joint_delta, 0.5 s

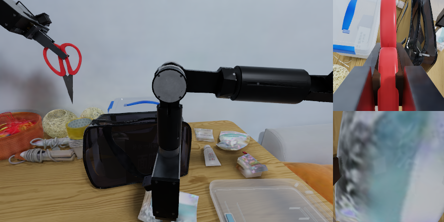R joints 31 105 1 -72 120 92 3, 367 -2 37, 0 -1 -100, 100 -8 0, 74. L joints -45 62 -6 -56 -141 96 19, 576 295 360, 12 -69 -72, -95 -28 11, 6. Torso joints 237. Base. Camera 119 1 389, 92 1 -39, 2 -100 1

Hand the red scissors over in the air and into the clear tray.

R557499546581535584459500 L500500500500500500500494 B500500500
